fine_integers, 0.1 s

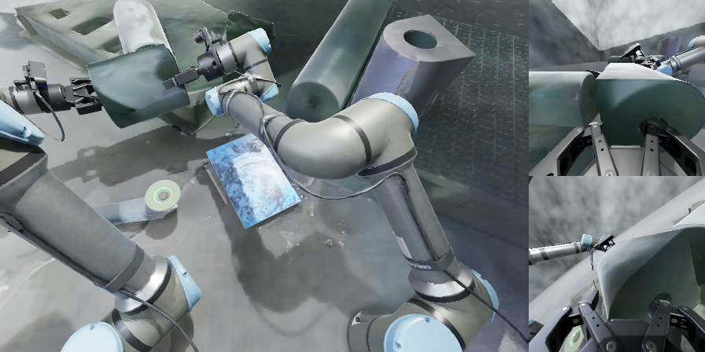R 672 272 247, -26 93 -25, 84 9 -54, 88. L 671 454 217, 44 -87 -24, -89 -45 0, 62. Camera 72 2 745, 49 -3 -87, -2 -100 2
67164,27160,24686,-15037,-10813,-4939,8760,67061,45376,21669,17614,-10823,13763,6224

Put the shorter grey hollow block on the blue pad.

66454,27392,26081,-14864,-10903,-5150,8727,66737,45493,22178,17637,-10843,13826,2175
